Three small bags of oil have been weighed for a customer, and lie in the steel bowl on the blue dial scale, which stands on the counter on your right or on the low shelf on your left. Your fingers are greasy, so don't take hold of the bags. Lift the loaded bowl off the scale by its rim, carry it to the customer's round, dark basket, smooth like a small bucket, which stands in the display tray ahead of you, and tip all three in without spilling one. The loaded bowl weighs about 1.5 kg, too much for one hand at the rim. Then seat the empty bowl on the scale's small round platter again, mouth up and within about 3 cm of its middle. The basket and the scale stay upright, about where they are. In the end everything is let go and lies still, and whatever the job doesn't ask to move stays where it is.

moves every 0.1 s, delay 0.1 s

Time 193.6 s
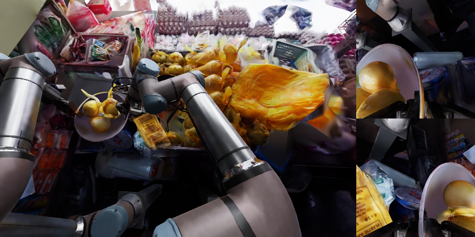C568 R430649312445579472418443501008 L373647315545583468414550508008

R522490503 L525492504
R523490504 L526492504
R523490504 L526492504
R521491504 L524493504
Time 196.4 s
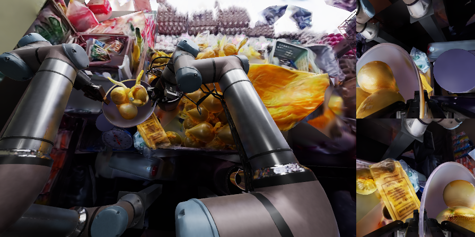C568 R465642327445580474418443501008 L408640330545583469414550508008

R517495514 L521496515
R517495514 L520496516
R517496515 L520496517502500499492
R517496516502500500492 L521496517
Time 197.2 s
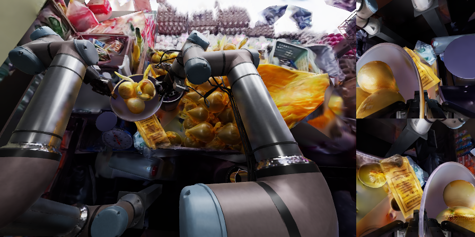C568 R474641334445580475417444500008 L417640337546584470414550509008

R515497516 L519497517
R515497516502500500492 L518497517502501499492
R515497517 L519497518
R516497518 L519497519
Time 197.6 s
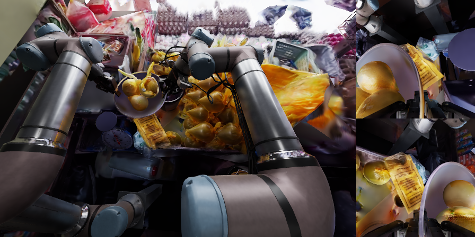C568 R478641338445580476417444500008 L420639341546584470414550510008

R516497518502500500492 L519497519502500499492
R516497518 L519498520
R516497518502501500492 L519498520
R514497517 L518498518502500499492
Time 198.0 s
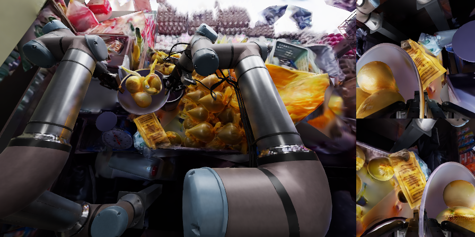C568 R482641342446581477417444499008 L424639345546584471414551511008

R514498517 L517498519
R513498518502500500492 L517498519503500499492
R513498519 L517498520
R513498520503500500492 L517498521
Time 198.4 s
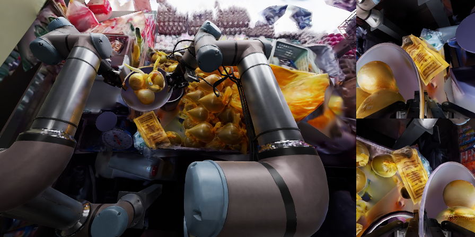C568 R485641346446581478417444499008 L428640350546584472415551512008

R514498520 L517498521503500500492
R514498520503500500492 L517498521
R514498520 L517498521
R512498518 L516498519502501499492
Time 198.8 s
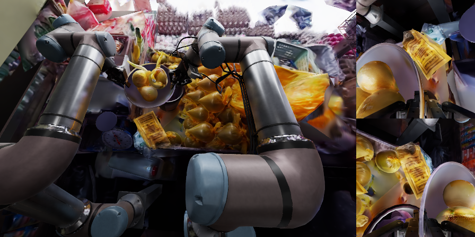C568 R489641351446582480417444498008 L431640354546585474414550513008

R512499518503500500492 L515498520502501499492
R511499519 L515499520503501499492
R511499520503501500492 L515499521503501499492
R511499521503501500492 L515499522503500499492
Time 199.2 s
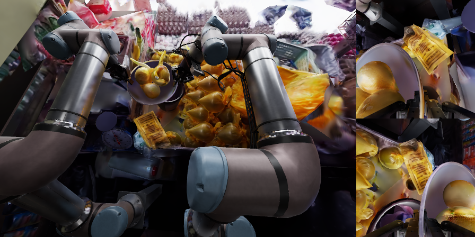C568 R492641356446582482417444497008 L435640360546585475415550514008

R511499521503501500492 L515499523503500499492
R511499522503501500492 L515499523503500499492
R511499522503500500492 L515499523503500499492
R510499520503500500492 L514498521503500499492
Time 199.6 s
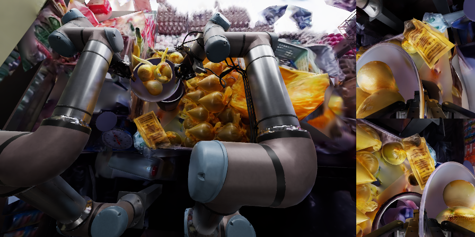C568 R495641361446582484417445497008 L437640365546586477415550515008

R510499520503500500492 L513499521503500499492
R509500520504500500492 L513499521503501500492
R509500521504500500492 L512499522504501500492
R509500522504500500492 L512499523504501500492
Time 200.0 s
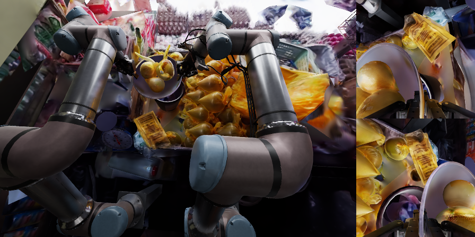C568 R497642365446583486417445496008 L440641369546586479415550517008

R508500522504500500492 L512499524504501500492
R508500522504500500492 L512500524504500499492
R508500523504501500492 L512500524504500499492
R508500521504501500492 L511500522504500499492
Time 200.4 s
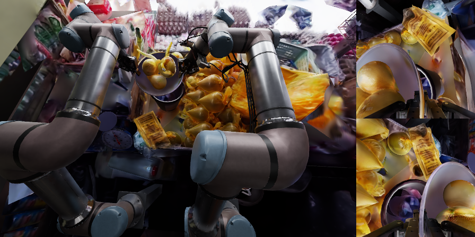C568 R499642371446583489417445494008 L442641375546587481415549519008

R507500521504501500492 L511500522504500499492
R507500521504500500492 L510500522504501499492
R506501522504500500492 L510500523504501500492
R506501523504500501492 L509500524504501500492
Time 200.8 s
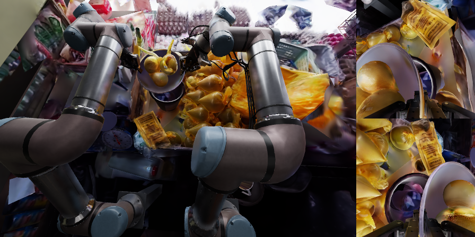C568 R501643376446584491416446493008 L444642380546587483415549520008

R506501523504500501492 L509500525504501500492
R505501524504500501492 L509500525504501500492
R505501524505501500492 L509500525505501499492
R505500522504501500492 L508500523504500499492
